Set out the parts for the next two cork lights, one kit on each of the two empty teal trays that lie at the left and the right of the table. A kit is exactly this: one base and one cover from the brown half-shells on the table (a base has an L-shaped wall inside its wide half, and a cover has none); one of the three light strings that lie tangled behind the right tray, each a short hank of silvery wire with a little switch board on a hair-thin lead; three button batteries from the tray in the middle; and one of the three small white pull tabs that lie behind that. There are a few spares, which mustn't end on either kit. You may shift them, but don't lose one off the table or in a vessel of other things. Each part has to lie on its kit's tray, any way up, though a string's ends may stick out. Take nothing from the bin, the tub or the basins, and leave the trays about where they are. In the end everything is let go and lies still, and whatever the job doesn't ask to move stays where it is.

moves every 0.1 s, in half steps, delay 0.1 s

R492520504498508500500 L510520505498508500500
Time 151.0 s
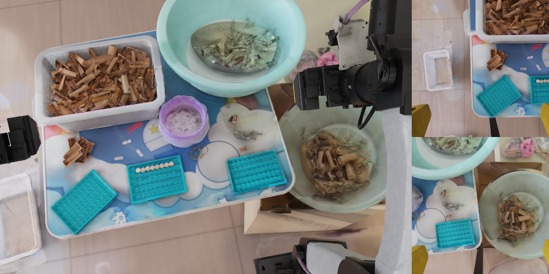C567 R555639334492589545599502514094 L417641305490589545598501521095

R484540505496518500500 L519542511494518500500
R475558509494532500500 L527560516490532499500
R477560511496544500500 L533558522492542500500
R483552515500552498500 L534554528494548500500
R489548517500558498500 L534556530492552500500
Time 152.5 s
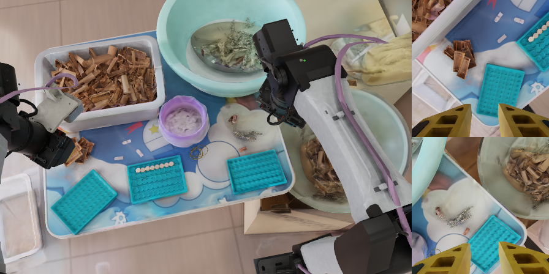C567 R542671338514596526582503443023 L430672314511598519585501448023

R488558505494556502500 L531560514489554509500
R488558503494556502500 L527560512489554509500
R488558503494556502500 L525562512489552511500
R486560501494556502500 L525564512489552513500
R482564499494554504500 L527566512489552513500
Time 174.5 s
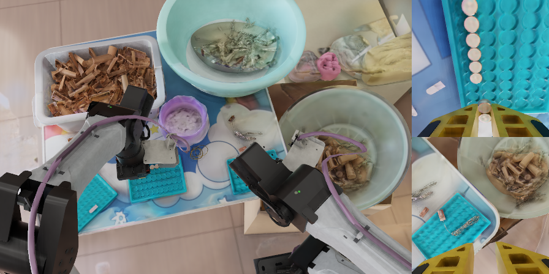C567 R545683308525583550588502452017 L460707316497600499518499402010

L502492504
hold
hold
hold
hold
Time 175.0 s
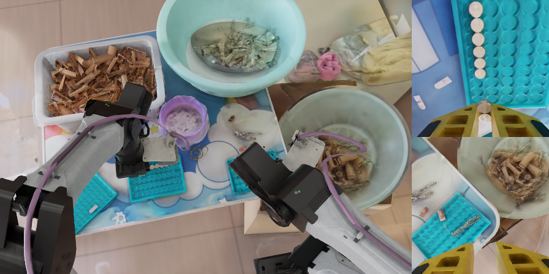C567 R545683308525583550588502452017 L460705316497600500518501402010

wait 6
L483504483500494500500
L466506468500488500500
L443504447500476500500
L430498438502466500500
L437494450504466500500
L441494452504462500500
L439498448502460500500
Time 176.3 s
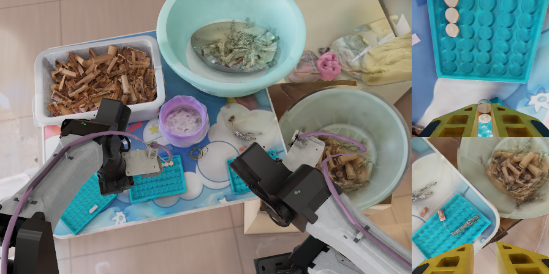C567 R545683308525583550588502452017 L451705306497600500531501405010

L447502451500464500500
L445500447500462500500
L443502443500460500500
L436506434498458500500
L438506434498460500500
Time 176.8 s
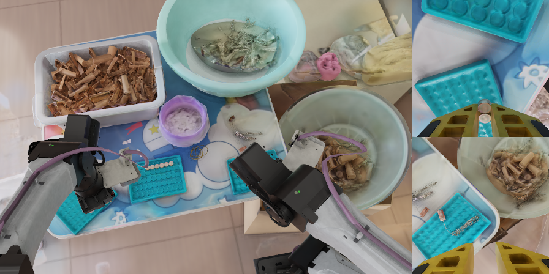C567 R545683308525583550588502452017 L440704297497600501552502415010

L446510439496464500500
L453514443496470498500
L469514454496478498500
L476518461496484498500
L484520467496488498500
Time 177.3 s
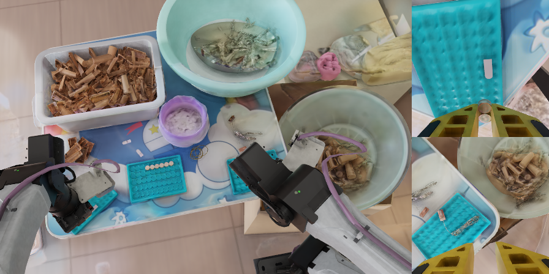C567 R545683308525583550588502452017 L430705288497600500569502427010

L484524471498488498500
L487524479500492500500
L491522485
L493522490
L492520492
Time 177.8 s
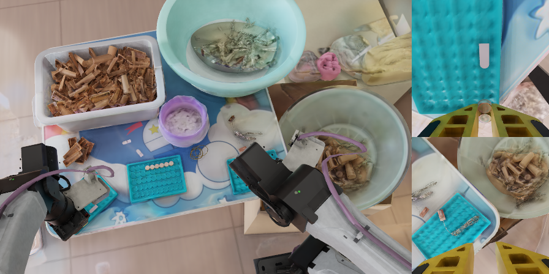C567 R545683308525583550588502452017 L428708284497600498573501431010

L492522492
L494524492
L494522492
L496518492
L496514492
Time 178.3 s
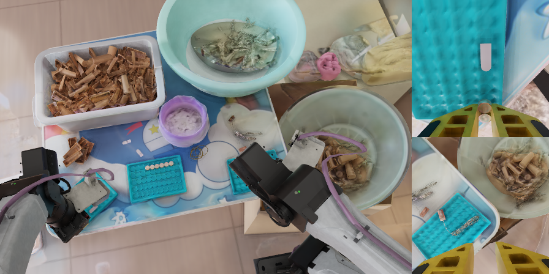C567 R545683308525583550588502452017 L427710284497600500572502431010

L497514490
L497514486
L497514486496496498509
L499510488496496498509
L500506494498498498506
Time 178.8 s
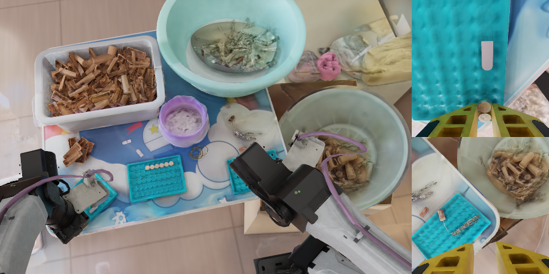C567 R545683308525583550588502452017 L427711284497600499573502432014

hold
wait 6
L500488506502500500500
L497476512506500500500
L519464525504512500500
L542452541504524498500
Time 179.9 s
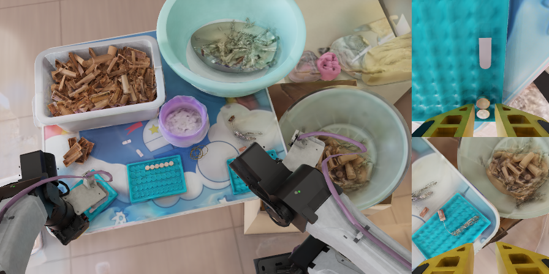C567 R545683308525583550588502452017 L427711283497600499574501432017

L561454556504534498500
L573466556500538496500
L560482540496530496500
L560486542496530496500
L561484548500532496500
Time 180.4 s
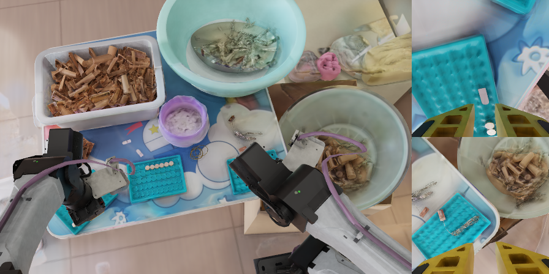C567 R545683308525583550588502452017 L437706293499600501557501418017

L555484547502530496500
L559484552502532496500
L561486554502536496500
L553486547502532496500
L555488545502532496500
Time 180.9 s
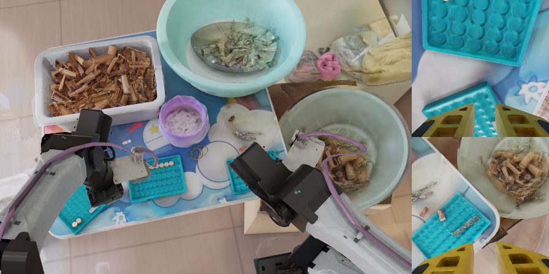C567 R545683308525583550588502452017 L448705303501600501538500408017

L554488543502530496500
L546490537502526496500
L544490535502524496500
L540492528500520498500
L540492530500520498500
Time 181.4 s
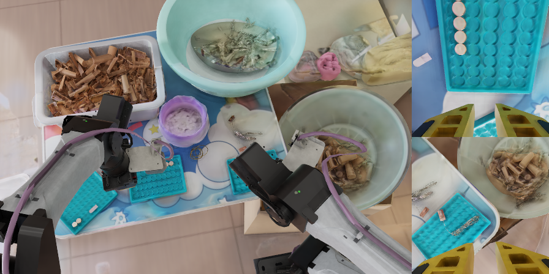C567 R545683308525583550588502452017 L455705310503600501523501403017

L539494526500518498500
L531494520500514498500
L527494516500512498500
L525494514500510498500
L521494511500508498500
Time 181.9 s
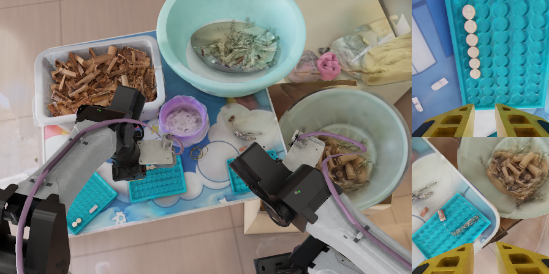C567 R545683308525583550588502452017 L460705315504600502515501401017

L521498511498506498500
L521500511
L523502511
L520500507
L518496507
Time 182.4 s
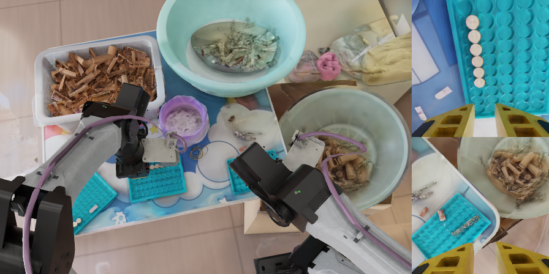C567 R545683308525583550588502452017 L462706316504600500513500401017

L514492507
L513492509
L514492507
L513492509
L512494505
L506498500
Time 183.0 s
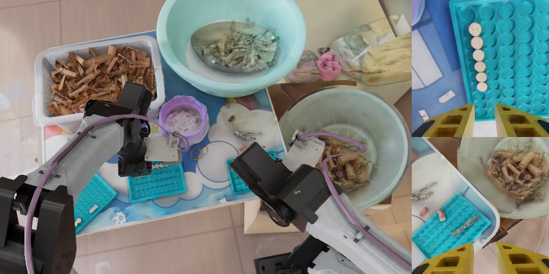C567 R545683308525583550588502452017 L463706317504600501512501401017

hold
hold
hold
hold
hold
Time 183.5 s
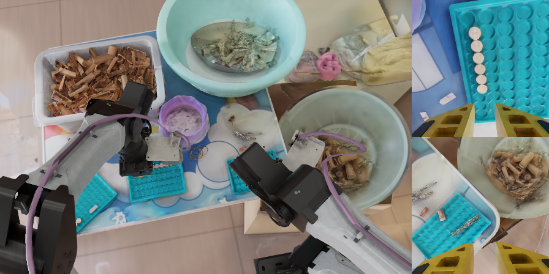C567 R545683308525583550588502452017 L464706317505600501512500401017

hold
L500514502
L500524504502502500500
L500526504
L500528504
L498528500
L498530500
L498526498
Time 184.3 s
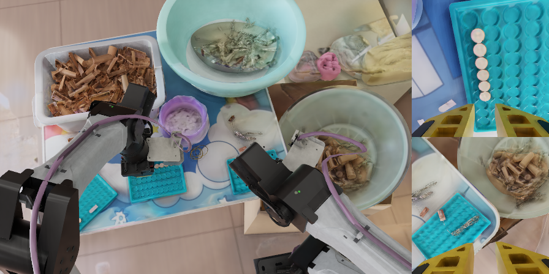C567 R545683308525583550588502452017 L464709318505600501512500401017

L498520500
L498514498
L498510498
L496510496
L496510496
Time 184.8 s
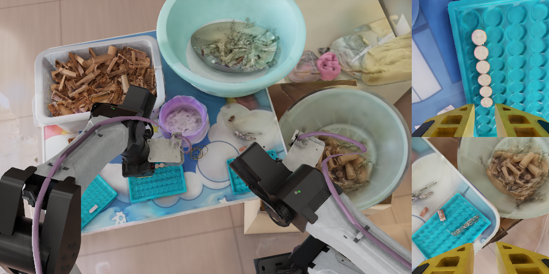C567 R545683308525583550588502452017 L464711318505600501512501401017

L496510496
L498512496
L498512500
L498514500
L500514500
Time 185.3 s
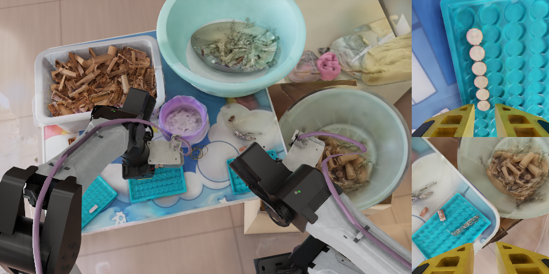C567 R545683308525583550588502452017 L464712318505600501512501401017

L498510500
L500506502
hold
hold
hold
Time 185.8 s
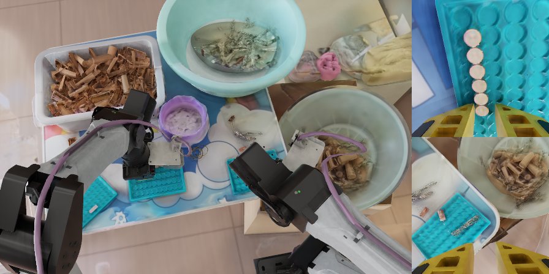C567 R545683308525583550588502452017 L464714318505600502512501401017

hold
L498502500500500502489
L498502500500500502489
L498500500500500502495
hold
hold
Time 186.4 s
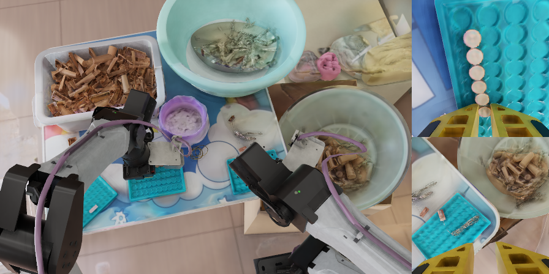C567 R545683308525583550588502452017 L464714318505600502512501401010

hold
L500486506502500500500
L501472510504500500500
L500454504
L498434500500500500500
L498440500
L500448502
L498462502
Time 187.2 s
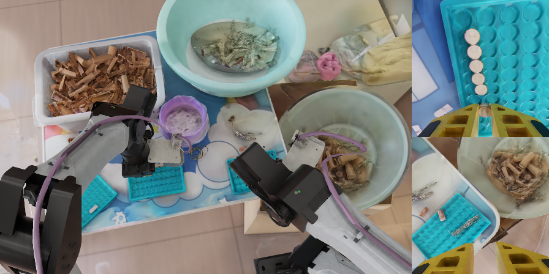C567 R545683308525583550588502452017 L464710318504600500511499401010

L498470502
L500470506
L502470508506500498500
L501472510506500498500
L500480508
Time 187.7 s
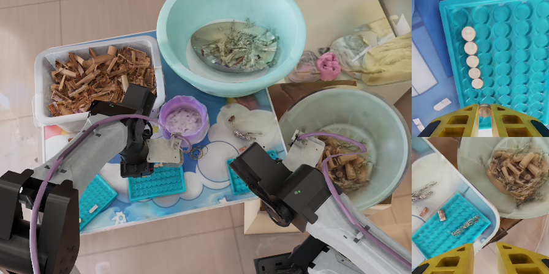C567 R545683308525583550588502452017 L464707317504600500511499401010

L500492502
hold
hold
hold
hold
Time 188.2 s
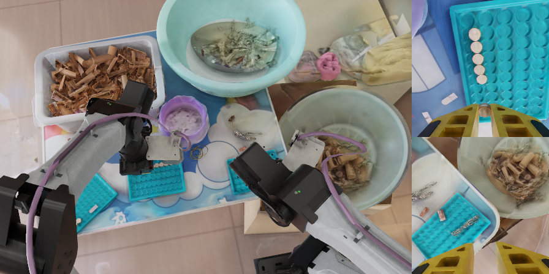C567 R545683308525583550588502452017 L464705318504600501511501401010

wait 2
L481504485500494500500
L464504470500490500500
L445502451500484500500
L433496448502478500500
L442496458504480500500
L444496459502480500500
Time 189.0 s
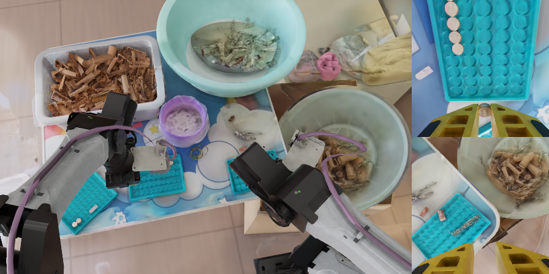C567 R545683308525583550588502452017 L456705310504600501519500402010

L441500454502478500500
L450502459500482500500
L448502457500480500500
L447502455500480500500
L439506444498478500500
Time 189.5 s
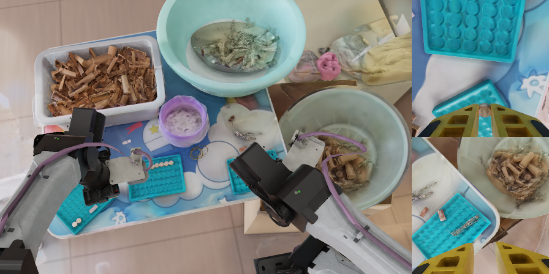C567 R545683308525583550588502452017 L445703302504600503533502405010

L441508442498480500500
L449512447496484500500
L457518451496486500500
L472518464494492500500
L480524473496494500500
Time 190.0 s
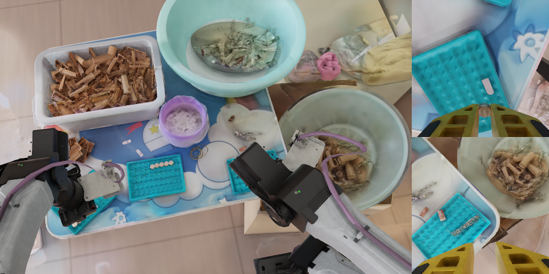C567 R545683308525583550588502452017 L434704292503600505546503411010

L485526479
L485528479498496500500
L489526487
L490524495
L492526498
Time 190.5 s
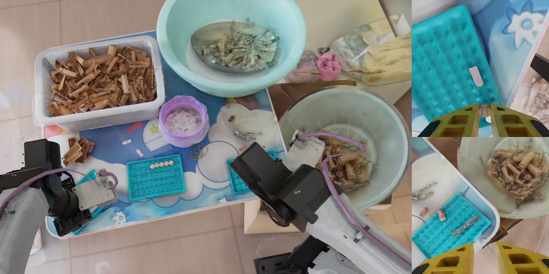C567 R545683308525583550588502452017 L431707288504600503548501413010

L494522500
L494524498
L496526498
L496526496
L498522496
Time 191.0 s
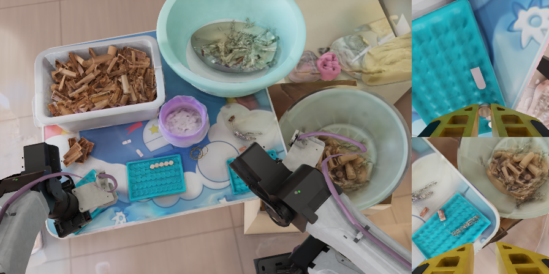C567 R545683308525583550588502452017 L430709288503600505548503412010

L498518496
L498516496
L498516494
L498516492494498500509
L498512492496498500509
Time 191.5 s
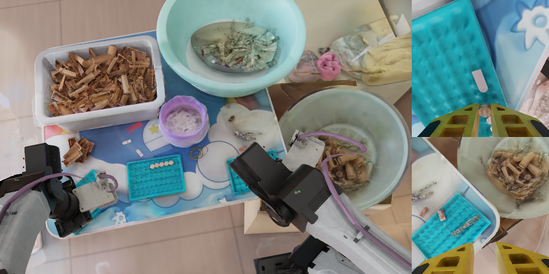C567 R545683308525583550588502452017 L430711289503600505548503412010

L498506496498498500507
hold
hold
hold
hold
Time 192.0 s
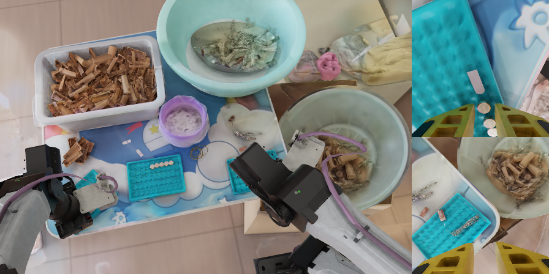C567 R545683308525583550588502452017 L430712288503600503549501413017

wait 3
R484506503498496500500 L500488506502500500500
R466510506500494500500 L497476512506500500500
R440516506500484500500 L497468514504486496500
R419518507502480502500 L497458516505472490500
R437508508506486504500 L499464514505474490500
R433506512508484506500 L503468516507470486500
R425504516508480508500 L507472518507466484500
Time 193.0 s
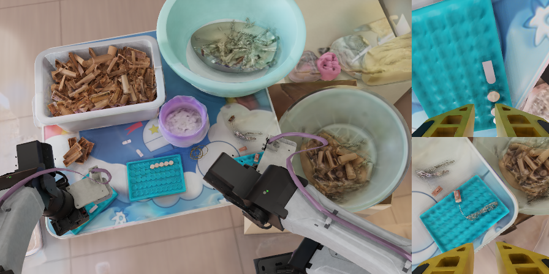C567 R535688308522584549593497463017 L428709289504600504557501418017

R431502514506480506500 L507474520509470485500
R423504517506476506506 L504472528513464485500
R415504517506472508506 L504474530513460483500
R427502516506476506500 L504474530513468487500
R421506517504472506500 L502472538517464487521
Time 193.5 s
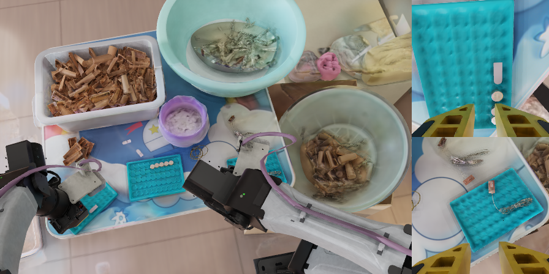C567 R522691309514584553597498477022 L428707290510599507573498432017

R413506519504468506500 L501472542521460485521
R425504514504472506500 L500474538519468489512
R417504515502470508500 L499472542521464489522
R411504519502466508500 L499472544523460487522
R425502516502472506500 L500474538521468489512
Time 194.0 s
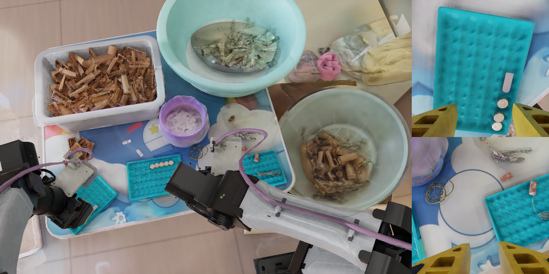C567 R510694312505583555600499493023 L428706293513598513586496448053

R417506517502468506500 L498474540523464489500
R411506519502464508500 L500478538523462489500
R423504517502472508500 L502480532521468491500
R415504521502468508500 L500480532521464491500
R406504522502464508500 L500480536523460491500
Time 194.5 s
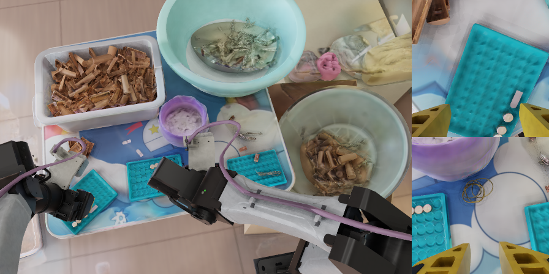C567 R498698315496584554599499510023 L427704297512596524595496468059

R419502519502470508500 L500482534520468493500
R416502523502470508500 L500480538522466493500
R412502525502468508500 L498478542526460494500
R404506532502466508500 L495476544528454496500
R402508532502466508500 L495474548530452496500
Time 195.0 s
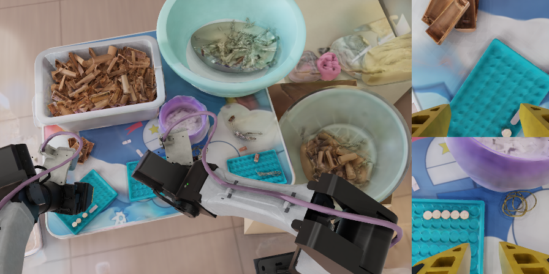C567 R485701318486584552596499528023 L427704300509594534599494490059

R412506533502468508500 L491472552530450500500
R416504533502470508500 L489472553532448502500
R424502534504474508500 L487472553532446504500
R428504532502476508500 L483470555532444504500
R447500523502482508500 L483470545528458504500
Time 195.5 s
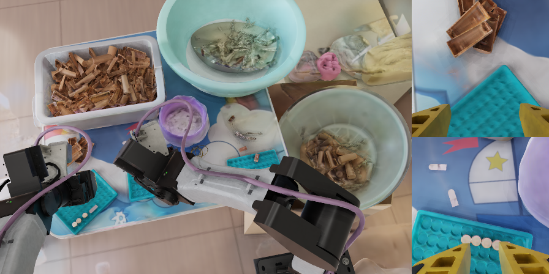C567 R471704323477584549590499543023 L428703305499589545598493518059

R453500523502486508500 L481468547528458506500
R455498521502486508500 L483470545528458508500
R459498522502490508500 L488472541526464508500
R463500520502492508500 L486476541526464508500
R467500518502494508500 L484480539524466507500
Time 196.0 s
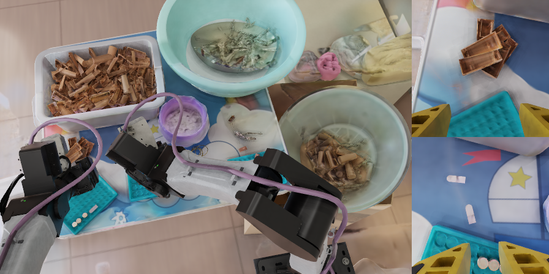C567 R465706326473584547587500550023 L427702310486585551592492539059

R467500518502496506500 L486482539522468507500
R469498518502496506500 L486480535520472507500
R473498516502498508500 L486482533518478507500
R475500515502498506500 L488484533516484507500
R477504515500498506500 L490484535516488507500
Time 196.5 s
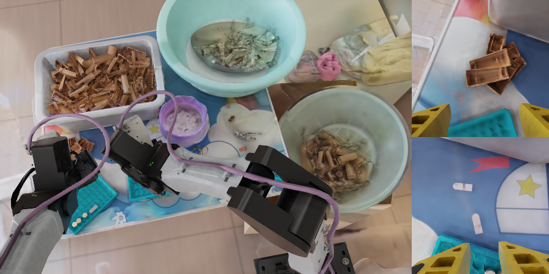C567 R462706327472584547586500551023 L426702313476582552585492552059

R477502515500498506500 L492482532516492505500
R481498513502498508500 L494476530516494505500
R483496511502498508500 L496474528516496505500
R483496511502498508500 L497476524514498505500
R485496509502498506500 L499478524512498505500
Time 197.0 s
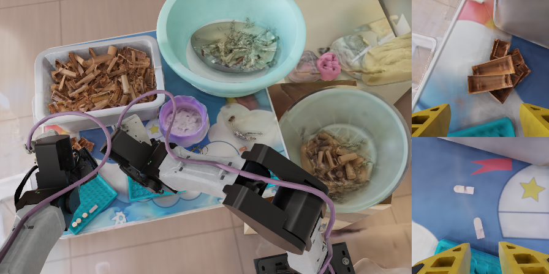C567 R461707328472584547586500551023 L425703315473581552583492555059

R485496509500498506500 L499478522512498505500
R488498507 L499480520510500503500
R490498505 L499482516508500502500
R492498504 L499486512
R494498502 L500488508
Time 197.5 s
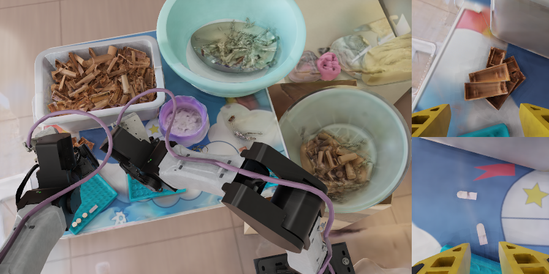C567 R460707329470583546586502552023 L424702317472579555583491556059

L500494504
hold
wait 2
R502506502 L498514506
R500512504 L495530512500498498500
R498518508 L493542514
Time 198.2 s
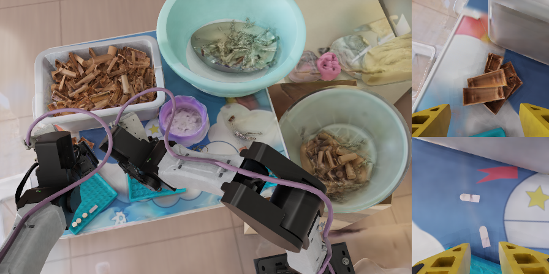C567 R459707329469583546585503552023 L424701318471578556583491555059

R493520510 L493548512
R493522512 L496534506
R491522512 L498524498
R494516508 L498516492
R494508506 L499518488
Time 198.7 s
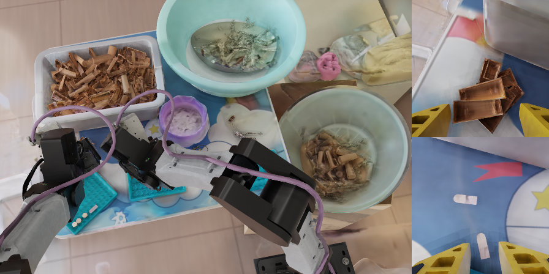C567 R459712331470584546586502552023 L424705322471577557583490555059

R496500502 L499520486
L499520484494500498500
L499520484494500498500
L498520492
L498520500
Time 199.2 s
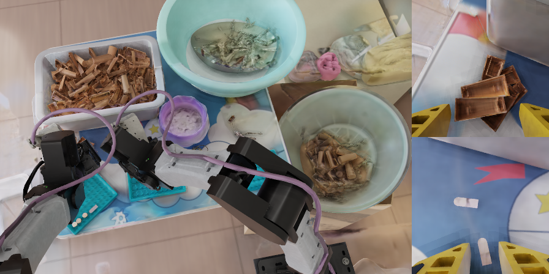C567 R458713331470583546586502552023 L424707321471577556582490556059

L500516506
R500504500 L500514508
R500508502 L499512510
R500512502 L500508506
R500514502 L500504504
